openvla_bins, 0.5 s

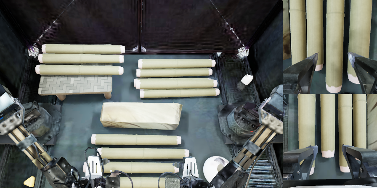R 130 306 811, -43 7 90, 2 -100 9, 48. L -133 301 819, 38 8 92, 3 99 -10, 55. Camera 959, 2 -44 -90

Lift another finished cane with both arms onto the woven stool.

138 157 130 129 129 128 184 139 157 130 130 128 129 212
